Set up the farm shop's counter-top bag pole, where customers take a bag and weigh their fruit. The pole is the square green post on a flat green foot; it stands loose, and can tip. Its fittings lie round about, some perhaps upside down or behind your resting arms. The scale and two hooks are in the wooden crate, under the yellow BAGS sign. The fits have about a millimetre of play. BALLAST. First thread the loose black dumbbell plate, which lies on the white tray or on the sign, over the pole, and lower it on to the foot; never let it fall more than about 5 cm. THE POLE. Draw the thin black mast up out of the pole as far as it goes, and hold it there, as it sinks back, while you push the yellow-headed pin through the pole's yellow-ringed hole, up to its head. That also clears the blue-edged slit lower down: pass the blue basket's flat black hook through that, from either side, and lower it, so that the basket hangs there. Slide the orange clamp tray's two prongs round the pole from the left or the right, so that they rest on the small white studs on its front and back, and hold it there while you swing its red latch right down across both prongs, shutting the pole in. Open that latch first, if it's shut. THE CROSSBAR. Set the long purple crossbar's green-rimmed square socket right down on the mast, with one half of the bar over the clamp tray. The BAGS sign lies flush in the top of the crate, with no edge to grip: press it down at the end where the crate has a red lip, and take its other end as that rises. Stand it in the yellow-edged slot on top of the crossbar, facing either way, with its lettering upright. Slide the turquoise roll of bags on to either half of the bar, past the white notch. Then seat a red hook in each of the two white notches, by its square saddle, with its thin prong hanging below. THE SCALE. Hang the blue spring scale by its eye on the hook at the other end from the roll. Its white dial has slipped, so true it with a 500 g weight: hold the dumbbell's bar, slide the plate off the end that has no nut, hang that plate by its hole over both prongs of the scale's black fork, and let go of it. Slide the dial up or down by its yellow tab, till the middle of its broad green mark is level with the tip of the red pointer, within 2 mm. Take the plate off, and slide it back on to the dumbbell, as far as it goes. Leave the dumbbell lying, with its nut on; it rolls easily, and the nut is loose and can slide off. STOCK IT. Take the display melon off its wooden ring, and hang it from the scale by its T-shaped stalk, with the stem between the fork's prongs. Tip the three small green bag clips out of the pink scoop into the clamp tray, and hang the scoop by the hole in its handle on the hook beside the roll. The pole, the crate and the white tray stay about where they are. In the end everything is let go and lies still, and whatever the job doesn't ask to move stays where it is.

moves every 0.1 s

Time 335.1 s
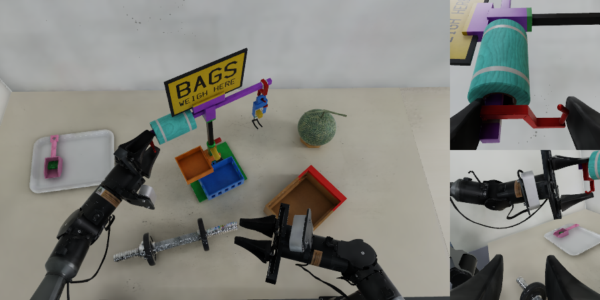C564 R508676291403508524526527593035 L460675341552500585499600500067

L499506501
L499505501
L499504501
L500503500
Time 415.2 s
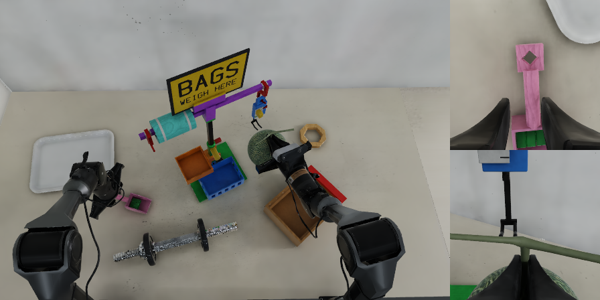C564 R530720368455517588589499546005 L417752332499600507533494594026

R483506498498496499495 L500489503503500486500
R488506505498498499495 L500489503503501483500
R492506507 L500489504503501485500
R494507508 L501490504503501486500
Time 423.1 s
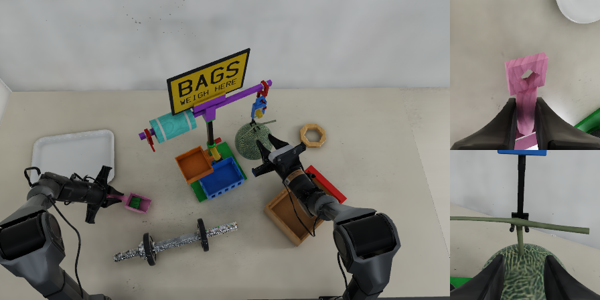C564 R528723367451519585587500550033 L421754333550585517526466590014

L498481503
L498483503
L498487503
L498489503
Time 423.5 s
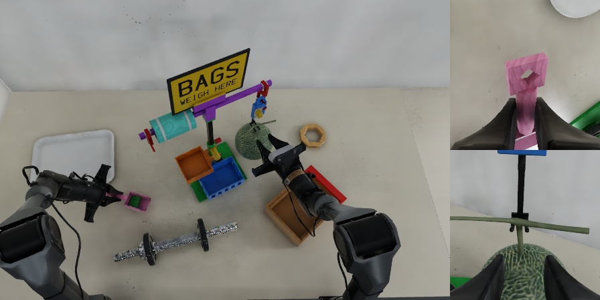C564 R528723367451519585587500550033 L421752333551585517526466590014

L498490502
L498490503
L498490503
L498492502
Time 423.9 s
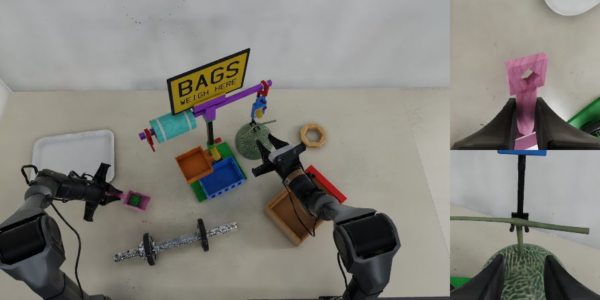C564 R528723367451519585587500550033 L421751333551584518526465590014

L499495501
L499498500
hold
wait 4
L504488496504493502490
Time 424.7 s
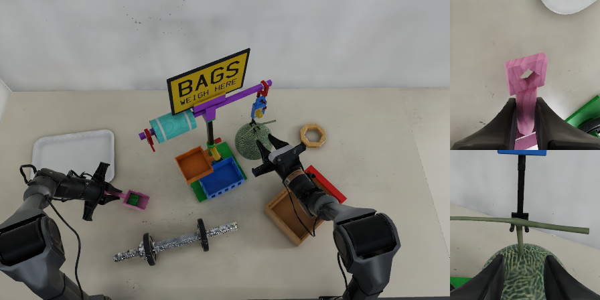C564 R528723367451519585587500550033 L420749333550584518526465590014

L508476492507486505490
L510472489510481506490
L511473489511478506490
L511477490512479505490
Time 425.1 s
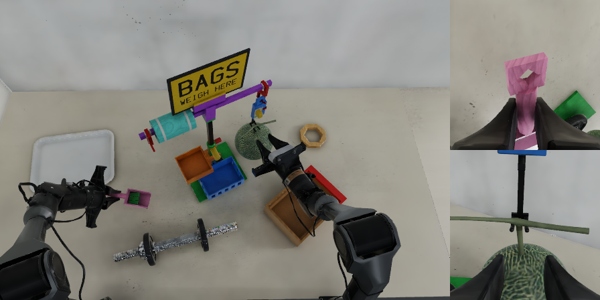C564 R528723367451519585587500550033 L423739329539585536513456589014

L511479491513479505490
L510481494515481505490
L508481497517482506490
L508480503518484506490
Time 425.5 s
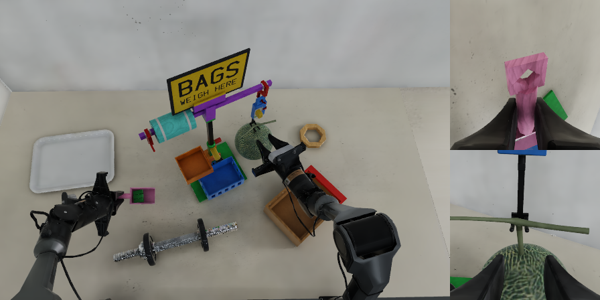C564 R528723367451519585587500550033 L428732327525579556501442582014

L509478507520485506490
L512474515521488505490
L515471520522491506490
L523467528523493506490
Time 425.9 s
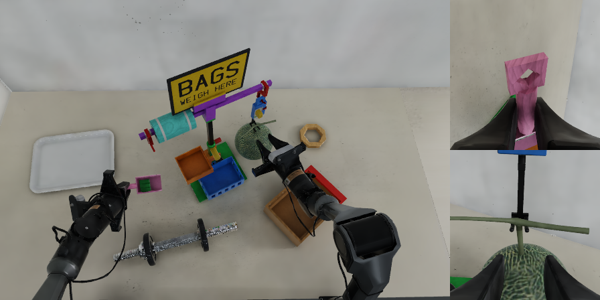C564 R528723367451519585587500550033 L434723332514565575499425566014

L530465532523495506490
L533472530519496505490
L533480528515497505490
L532486525512498505490
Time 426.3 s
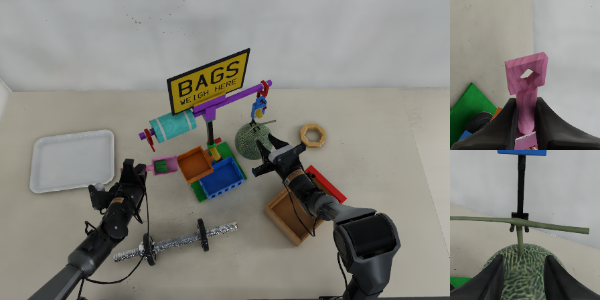C564 R528723367451519585587500550033 L446714341510550586504413549014

L521491518508497504490
L517502515506497504490
L516513513505498504490
L512516510505500505490
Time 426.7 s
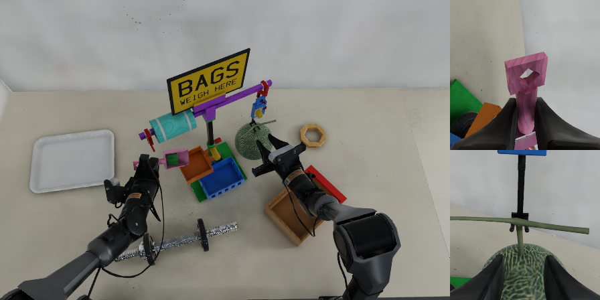C564 R528723367451519585587500550033 L453716346508545589506411545014

L507512508506501506490
L502505505507503510490
L500502504507504512490
L501499504507505514490
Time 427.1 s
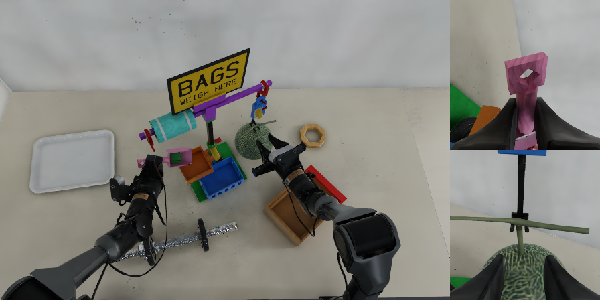C564 R528723367451519585587500550033 L455717348508541591513409540014

L501498504507505514490
L502498503508505515490
L502499503508505515490
L503499503508506515490
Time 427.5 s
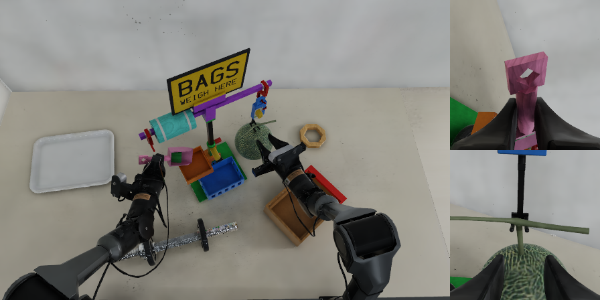C564 R528723367451519585587500550033 L456715349508536593527409533014

L503499502508506515490
L503498502508506515490
L503498502508506515490
L504498502508506515490
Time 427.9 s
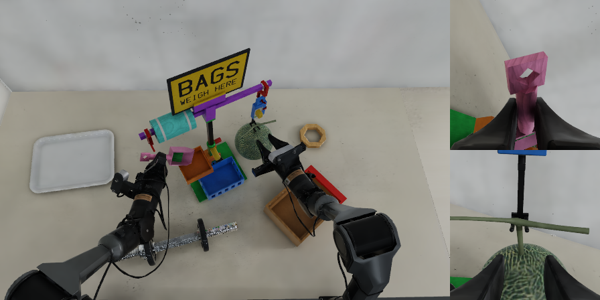C564 R528723367451519585587500550033 L457714349511531594540412525014

L505499502508505515490
L505499501508505515490
L506499501508506515490
L506499500508506515490
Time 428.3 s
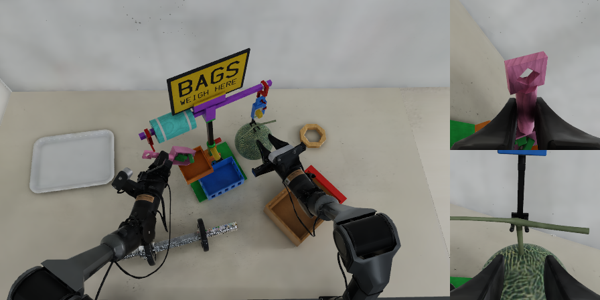C564 R528723367451519585587500550033 L458713350512527595553417517014

L507498500508506515490
L507498500508506514490
L507499500508506514490
L507499499509506514490
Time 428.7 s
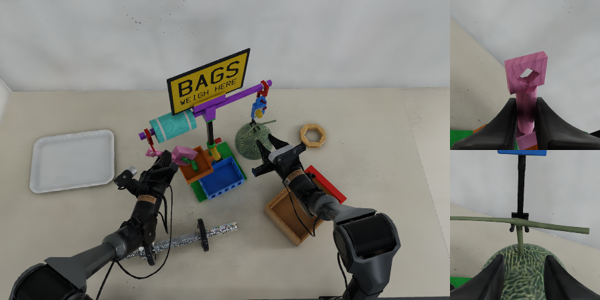C564 R528723367451519585587500550033 L460712350516523596564424508014

L507499499509506514490
L508498499509506514490
L509498498508506514490
L509498498508506514490
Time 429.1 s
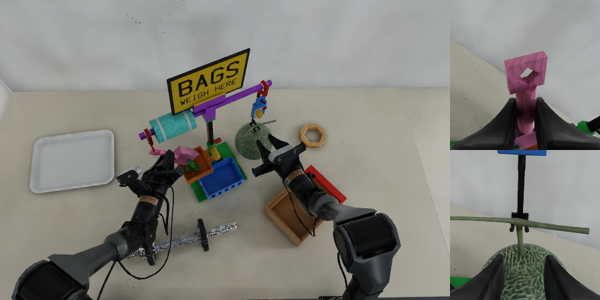C564 R528723367451519585587500550033 L462711350519519596574433498014

L509499497508506514490
L510499497508506514490
L510499497508506514490
L507499498507504510490
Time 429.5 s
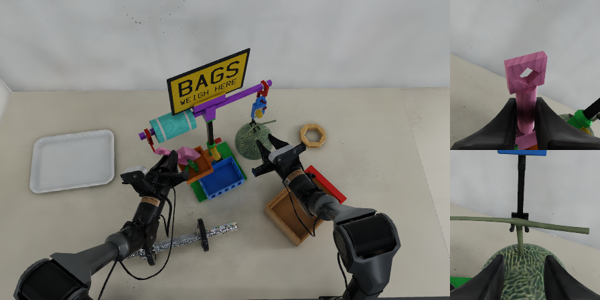C564 R528723367451519585587500550033 L465710350523516596582443490014

L504500498505503506490
L503501498503502504490
L502502499502501503490
L501502499502500502490
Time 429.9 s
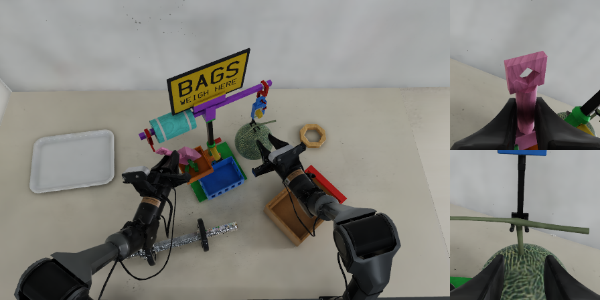C564 R528723367451519585587500550033 L466710350524515596583446488014

L501502499
hold
hold
hold
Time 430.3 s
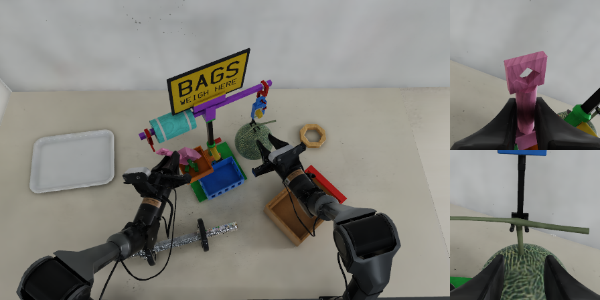C564 R528723367451519585587500550033 L466710349524514596584447487014

hold
hold
hold
R493491490505496498500 L496496502
R486482480510492496500 L492491504
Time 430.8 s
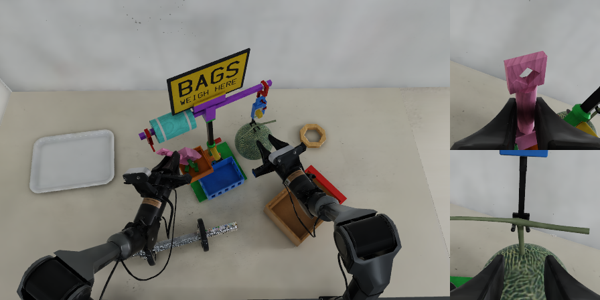C564 R528722366450518585586498551033 L466711350524514596584447487014

R483479477511491495500 L492489504
R476474478513489495500 L491484505
R471471479514488495500 L492481505
R471473482513489495500 L493480505
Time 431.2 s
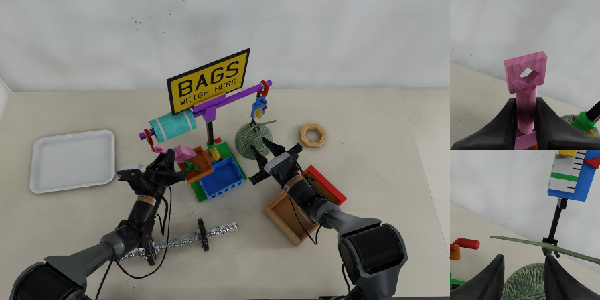C564 R521714360442510581580487559033 L462708351524515596584448488014

R469473483513488495500 L502479497498505500490
R467473484512488495500 L511479488496509500490
R465472485512488495500 L515479484494512500490
R464469485513488495500 L517483479493512501490
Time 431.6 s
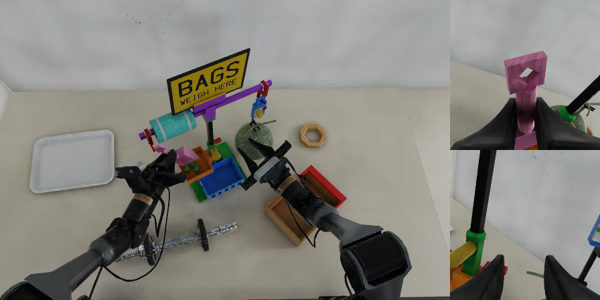C564 R512706354432504574571476566033 L465704347532520592584448482014

R464469485513489495500 L518485476492512502490
R464470485513489495500 L518487474491512503490
R475479490509493496500 L513489482494509501490
R476480487509493496500 L510490482494507502490
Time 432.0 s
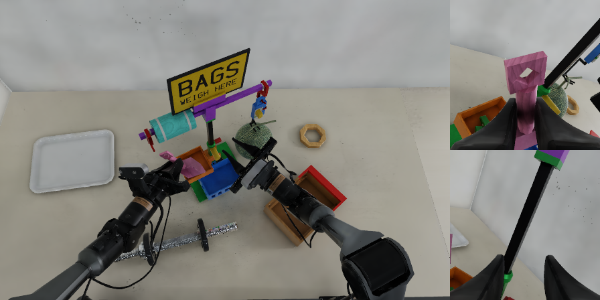C564 R502698349425499566562465570033 L470702340542530586583449477014

R473478483510492495500 L509490480493507503490
R469472480512491495500 L510489476492508505490
R476478485510493496500 L506490483494506503490
R478479483510494496500 L503490484494504504490
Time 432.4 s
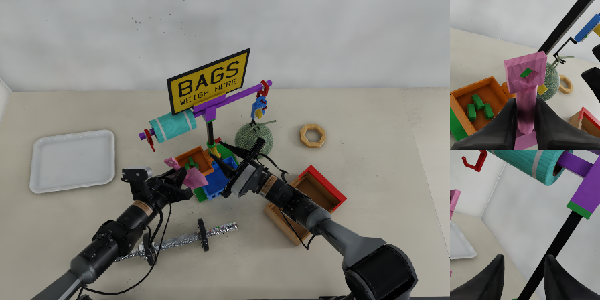C564 R494691344419495559554455571033 L473701334546539579583450476014

R477477480511493496500 L501489484493504505490
R474473476513492496500 L501488481492504507490
R480479481510494497500 L500490486494502505490
R488488489506497498500 L495488486493500507490
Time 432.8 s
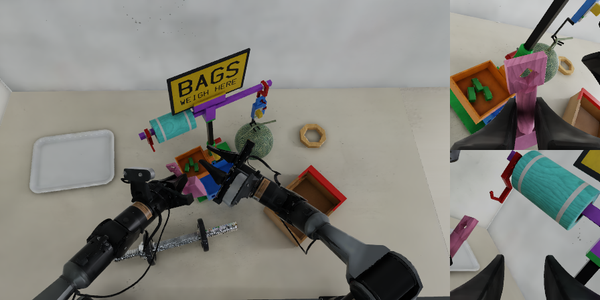C564 R488685337415492552547445569033 L474699329547549573586454476014

R494494497 L490485485491498510490
R497496500 L485479487489495513490
R497496500 L481477490489493515490
R497496499 L478474496490489516490
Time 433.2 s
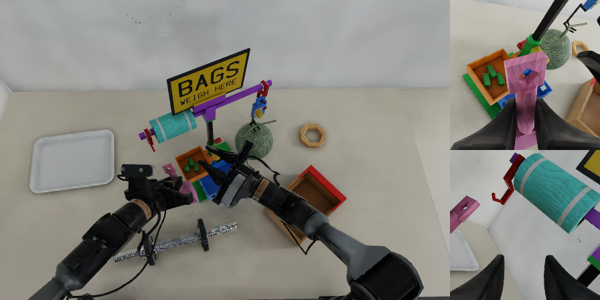C564 R488685337415492552547444569033 L471693325536563568592465484014

R498497500 L477474500491487516490
R499498500 L482483502493489511490
L484490507495489509490
L487494511496490508490
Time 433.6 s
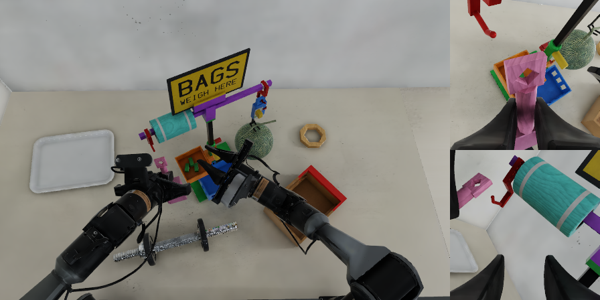C564 R488684337415492552547444568033 L466688326521572566597476495014

L489494513496491508490
L490493512497492507490
L490497509498494504490
L490500507499496502490
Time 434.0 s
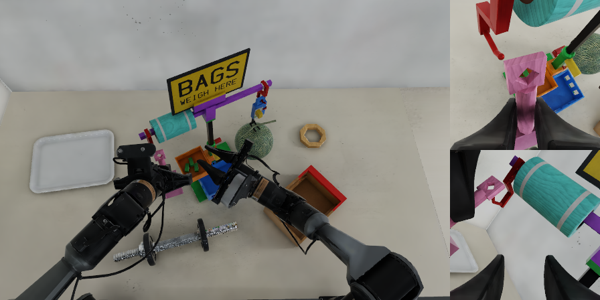C564 R487684337415492552547444568033 L465687329513575565598482501014

L491502507500497501490
L492503507
L494505507
L495504505
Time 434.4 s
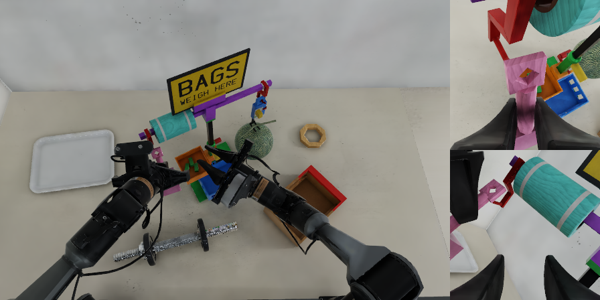C564 R487684337415492552547444568033 L463688331512574566598482503014

L496502503
L497501501
L497501501
L497501501
L497501500
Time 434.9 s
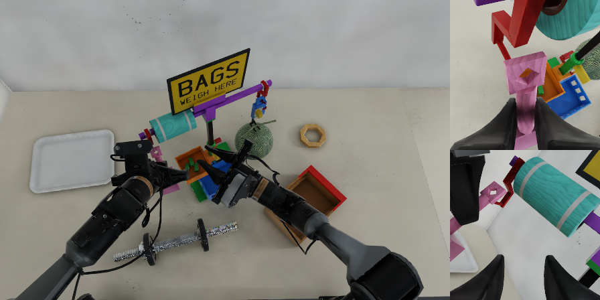C564 R487684337415492552547444568033 L463688332511574566598482503014

hold
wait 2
L498502502500499500490
L497503504500498500490
L497504505
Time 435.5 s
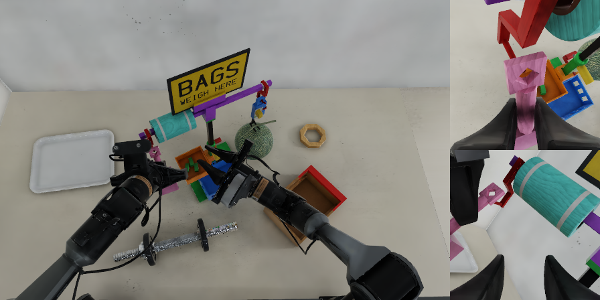C564 R487684337415492552547444568033 L462689332510575565598483505014

L499504505502499500490
L499504506504500501490
L499503507507500503490
L498501508510500504490
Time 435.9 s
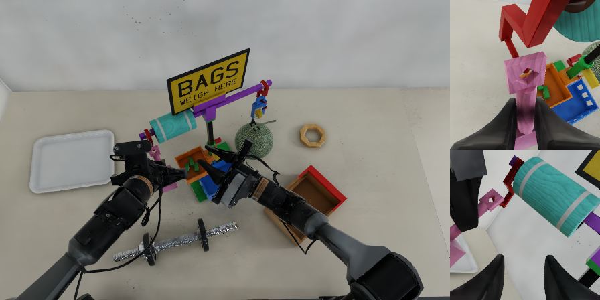C564 R487684337415492552547444568033 L461691334509573568599484504014

L497501507510500504490
L497501506510500504490
L497499505511500504490
L497497505511500504490
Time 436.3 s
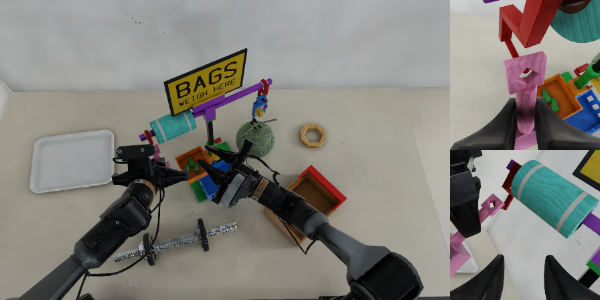C564 R487684337415492552547444568033 L460693336504566575599490503014

L496497505511500504490
L496496505511500504490
L496496506510500504490
L496497506510500504490
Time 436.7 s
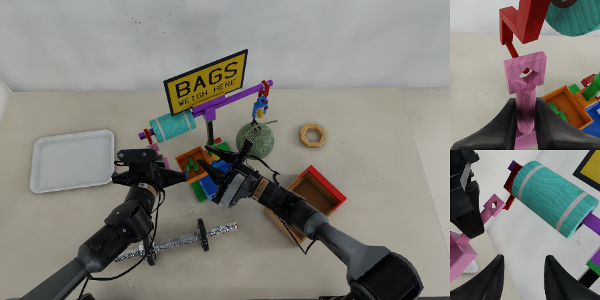C564 R487684337415492552547444568033 L459693339501558581600495502014

L496497506510501504490
L497497506511501505490
L498496504508500503490
L499496501505500501490
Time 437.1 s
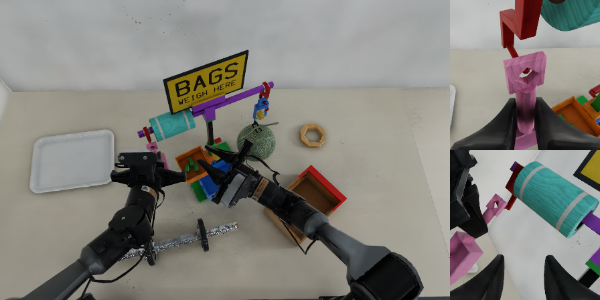C564 R487684337415492552547444568033 L457693340499551586600500501014

L500497500
L501498499
L501498499
L500498499
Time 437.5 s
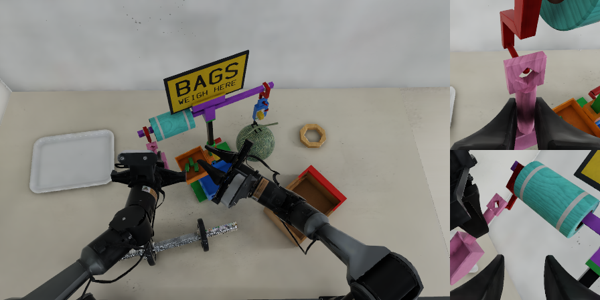C564 R487684337415492552547444568033 L457693341499550587600500501014

L500498499
L500498499
L500498499
hold
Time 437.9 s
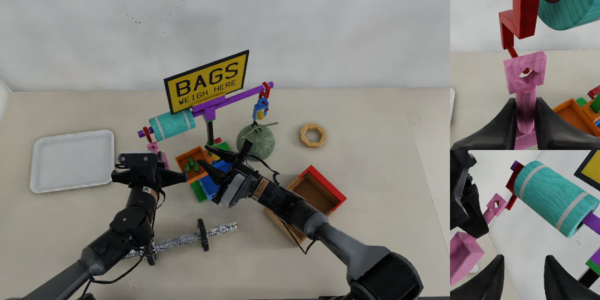C564 R487684337415492552547444568033 L458693340499550587600500501014

hold
hold
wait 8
L500498500
L500497500
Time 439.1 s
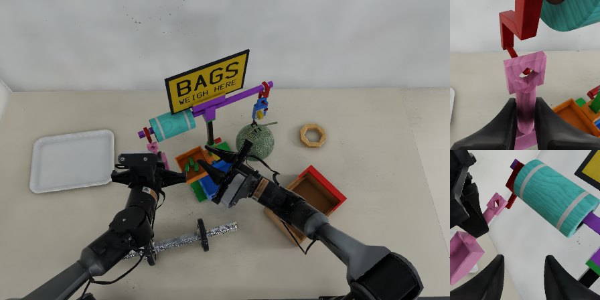C564 R487684337415492552547444568033 L458692340500549587600500501014

L500496500
L500496501
L500496501
L500496501
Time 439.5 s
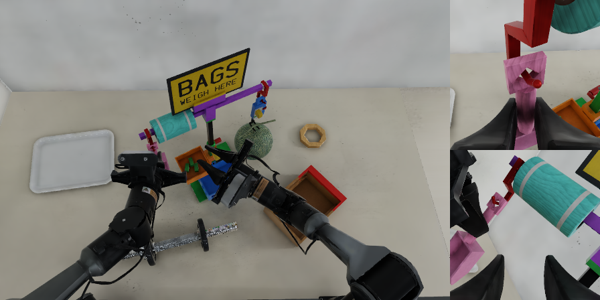C564 R487684337415492552547444568033 L458692340500549587600500500014

L500496501
L500496501
L499497500
L499498500
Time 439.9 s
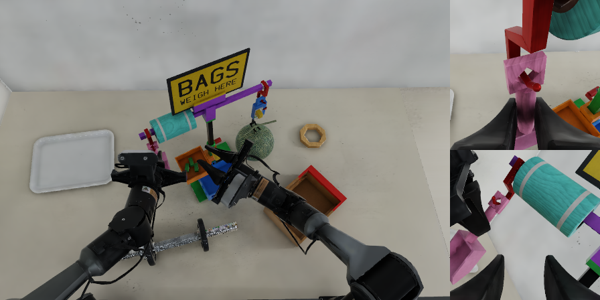C564 R487684337415492552547444568033 L458692340500549587600499500014

hold
hold
hold
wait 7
R513502507502505497500 L500501500
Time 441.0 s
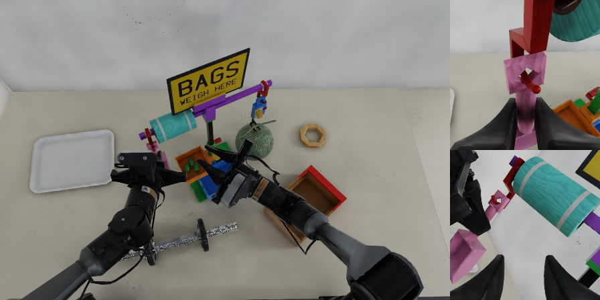C564 R488684337415492552547444568033 L458691340500549587600499501014

R527504514503509494500 L500502500
R536506518504512492500 L500503500
R542509519503514490500 L500504500
R543511517503515489500 L500505500
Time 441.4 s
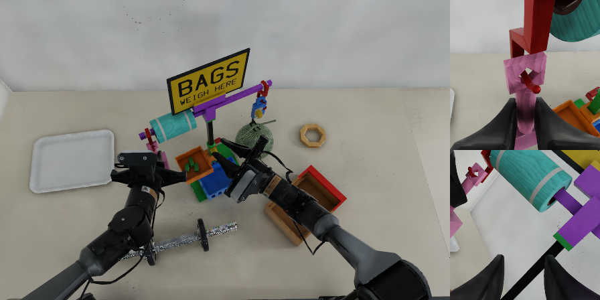C564 R498684343421495562550436559033 L458691340500549587600499501014

R541510514503514489500 L500506500
R542511513503514489500 L500506500500500501518
R543511511503514489500 L500506500499500501518
R541511510502513490500 L499506500499500501513
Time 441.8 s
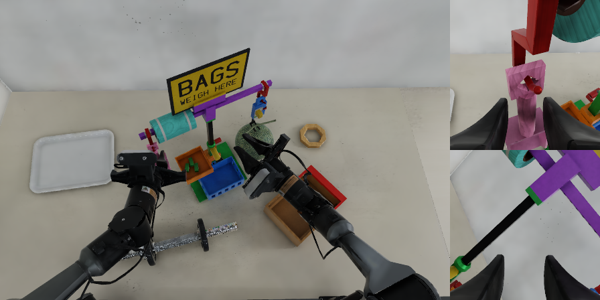C564 R511687347431501573550428548033 L458691340500549587600499501030

R543512508501513489500 L500502494
R544512507501513489500 L500499487
R543512505501513489500 L500497483
R540513503500512489500 L498497482
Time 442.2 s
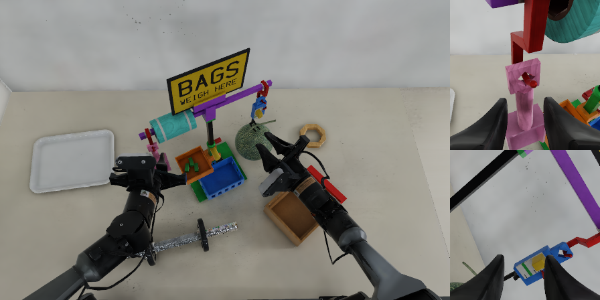C564 R525689350442506582547421539033 L458689337500548588600498501030

R536512501500511490500 L498499483
R532511500499510492500 L498500485
R527509500499508493500 L499501488
R523508500499507494500 L499502490
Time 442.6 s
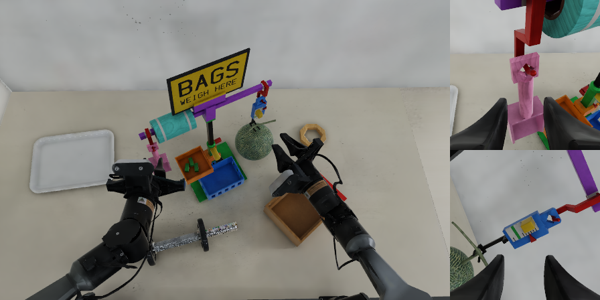C564 R534691351452510587543416534033 L458687333500548588600498501030

R515507500499504496500 L500503493
R509506499499502498500 L500502492
R505504499 L500501491
R503504498 L500500490
